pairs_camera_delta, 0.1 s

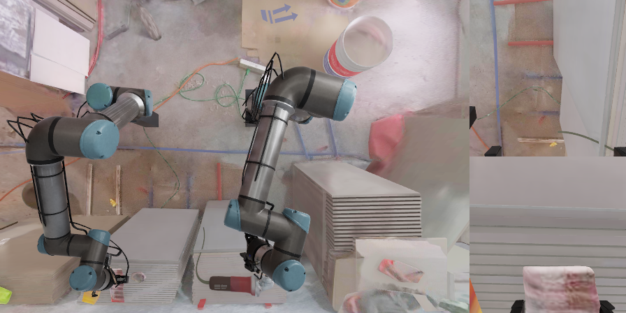R -490 514 1162, -2 42 91, 100 0 2, 59. L 27 291 973, -37 0 93, 0 100 1, 88. Camera 1183, 2 0 -100

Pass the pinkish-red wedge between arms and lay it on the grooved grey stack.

R: position x=+1 y=-1 z=+8 rotation rx=+0.2 ry=+0.0 rz=+0.0 grip=-39 | L: position x=+0 y=+0 z=+0
